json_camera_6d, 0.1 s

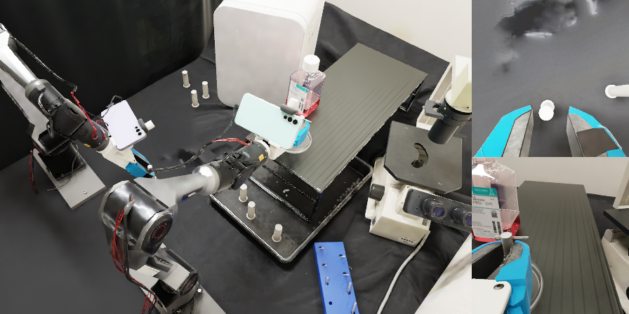R 169 -88 946, 64 -39 66, 74 52 -41, 11. L -254 39 1053, 38 40 83, 47 70 -54, 32. Camera 904, 0 -62 -79
{"right": {"position": [0.169, -0.088, 0.946], "rotation": [0.183, -0.758, -0.626, 0.745, 0.523, -0.414], "gripper": 0.011}, "left": {"position": [-0.254, 0.039, 1.053], "rotation": [0.798, -0.597, -0.081, 0.466, 0.697, -0.545], "gripper": 0.032}}

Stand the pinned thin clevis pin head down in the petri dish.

{"right": {"position": [0.167, -0.080, 0.954], "rotation": [0.189, -0.765, -0.615, 0.750, 0.517, -0.412], "gripper": 0.000}, "left": {"position": [-0.252, 0.040, 1.055], "rotation": [0.790, -0.606, -0.086, 0.469, 0.689, -0.552], "gripper": 0.033}}
